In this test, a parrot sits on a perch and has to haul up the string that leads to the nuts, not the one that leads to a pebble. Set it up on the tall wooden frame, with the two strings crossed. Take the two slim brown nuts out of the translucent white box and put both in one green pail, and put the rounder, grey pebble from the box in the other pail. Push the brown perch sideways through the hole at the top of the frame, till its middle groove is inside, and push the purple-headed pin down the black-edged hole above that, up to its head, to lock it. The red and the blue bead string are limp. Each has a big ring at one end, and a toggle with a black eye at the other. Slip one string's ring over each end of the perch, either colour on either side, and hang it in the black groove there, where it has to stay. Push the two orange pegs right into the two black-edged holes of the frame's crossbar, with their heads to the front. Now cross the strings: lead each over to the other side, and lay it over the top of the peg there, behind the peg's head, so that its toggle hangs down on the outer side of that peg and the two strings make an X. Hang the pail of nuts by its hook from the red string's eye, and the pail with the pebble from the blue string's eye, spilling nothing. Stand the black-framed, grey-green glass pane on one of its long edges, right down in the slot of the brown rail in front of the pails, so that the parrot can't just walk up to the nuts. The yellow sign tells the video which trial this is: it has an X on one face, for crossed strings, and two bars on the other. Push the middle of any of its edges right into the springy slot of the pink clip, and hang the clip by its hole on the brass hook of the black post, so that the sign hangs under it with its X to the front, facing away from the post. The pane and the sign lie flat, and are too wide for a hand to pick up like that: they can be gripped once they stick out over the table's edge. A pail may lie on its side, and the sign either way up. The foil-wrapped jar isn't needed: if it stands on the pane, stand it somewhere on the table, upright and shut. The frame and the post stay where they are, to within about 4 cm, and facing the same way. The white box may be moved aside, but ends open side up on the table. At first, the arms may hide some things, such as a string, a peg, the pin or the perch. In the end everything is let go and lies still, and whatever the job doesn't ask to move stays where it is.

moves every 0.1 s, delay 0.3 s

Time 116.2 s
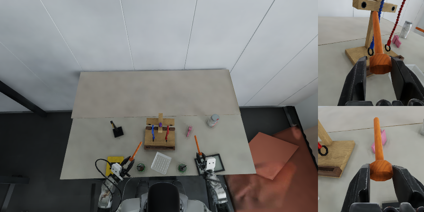C563 R558748297476534591597517519023e578728212 L469737290563512577577481440023e436732209

R506501499 L528495504487505493490
R506501499 L531498508486502493490
R506502499 L536498509485502492490e491494536
R505501499 L536504509484500492490e495498538
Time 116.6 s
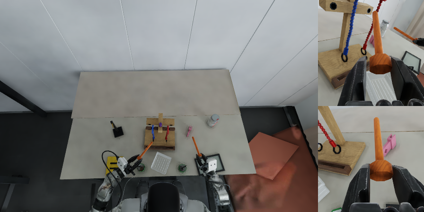C563 R557745295468531590595517528023e578726210 L480730290576515563564468430023e430728220

R504501500 L535506511484497492490
R502501500 L529507510486496493490
L529510510485495494490
L531512512485493494490
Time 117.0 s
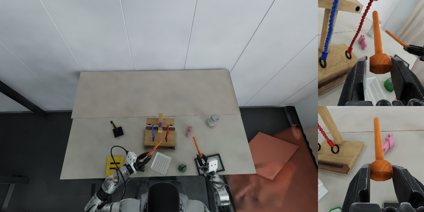C563 R559745295469531590595517527023e578726210 L493728293579517559559456433023e428728233

L534511513486493493490
L534515514485491494490
L533516516485489494490
L532513517487489494490
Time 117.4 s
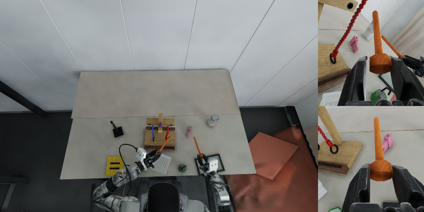C563 R559745295470531590595517526023e578726210 L506728297578517560557443441023e433734246

L531514518487487494490
L531513520488485493490
L524511516490487495490
L520510516491485494490
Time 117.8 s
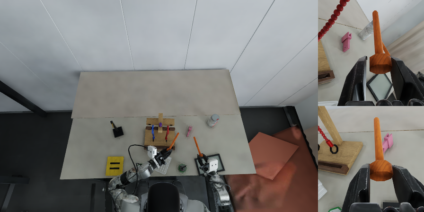C563 R559745295470531590595517526023e578726210 L520730301574520564556430457023e448744256

L518508516491483493490
L510502512492480491490
L496500509494479492490e532509485
L484497504497482494490e518508484
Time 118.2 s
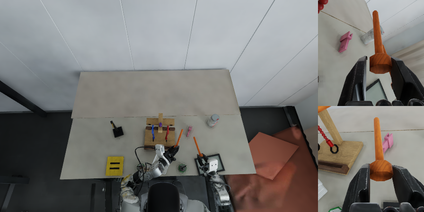C563 R559745295470532590595517526023e578726210 L529733306565523572556421474023e463749258

L481496501498486496490
L481494499500489497490
L489495498500494497490
L492497498499496498490
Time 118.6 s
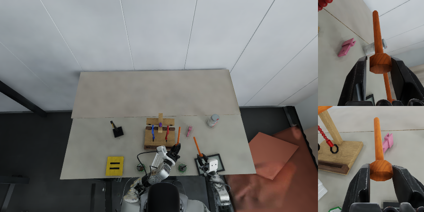C563 R559745295470532590595517526023e578726210 L529733308551523583552415491023e473752254

L493498497499497498490
L491498497499496498490
L491498498500496498490
L491498498500497499490
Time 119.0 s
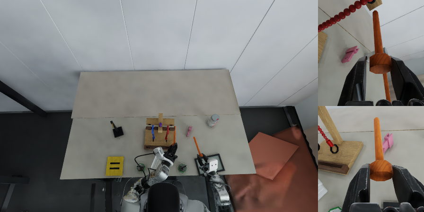C563 R559745295470532590595517526023e578726210 L525731308544522587551414495023e473753252

L491499497499497499490
L493499498
L496500499
L498501500
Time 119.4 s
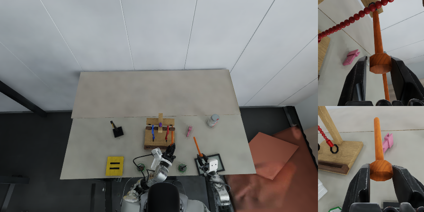C563 R559745295470532590595517526023e578726210 L522730308541521589551414497023e472753251

hold
hold
hold
hold
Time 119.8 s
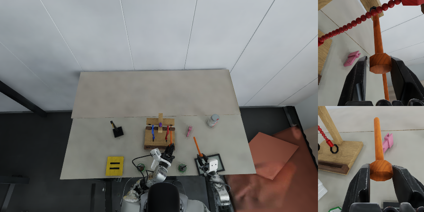C563 R559745295470532590595517526023e578726210 L520730307540521589550414498023e472753251

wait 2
L500500502500502499490
L499499504500504499490
L500500503500504499490
hold
